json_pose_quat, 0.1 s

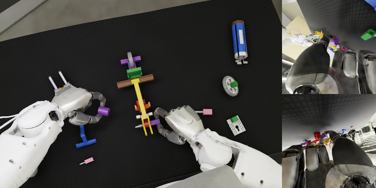R 365 -25 44, 31 50 -81, -95 8 -31, 11, tips -39 -87 192, -38 -107 194, -20 -77 100, 0 -78 94, 18 -84 82. L 437 147 78, -24 -49 -84, 93 -36 -6, 21, tips -42 82 192, -42 112 193, -22 77 101, -3 78 96, 16 84 85. Camera 239 62 940, 25 -6 -97, -24 -97 0
{"right": {"position": [0.365, -0.025, 0.044], "rotation": [0.298, -0.674, 0.672, 0.071], "gripper": 0.011, "thumb": [-0.039, -0.087, 0.192], "index": [-0.038, -0.107, 0.194], "middle": [-0.020, -0.077, 0.100], "ring": [0.000, -0.078, 0.094], "little": [0.018, -0.084, 0.082]}, "left": {"position": [0.437, 0.147, 0.078], "rotation": [0.136, 0.785, 0.549, -0.251], "gripper": 0.021, "thumb": [-0.042, 0.082, 0.192], "index": [-0.042, 0.112, 0.193], "middle": [-0.022, 0.077, 0.101], "ring": [-0.003, 0.078, 0.096], "little": [0.016, 0.084, 0.085]}}

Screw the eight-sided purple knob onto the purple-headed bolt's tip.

{"right": {"rotation": [0.298, -0.675, 0.671, 0.071], "gripper": 0.000, "index": [-0.038, -0.106, 0.193]}, "left": {"position": [0.437, 0.137, 0.125], "rotation": [0.102, 0.738, 0.596, -0.299], "gripper": 0.000}}
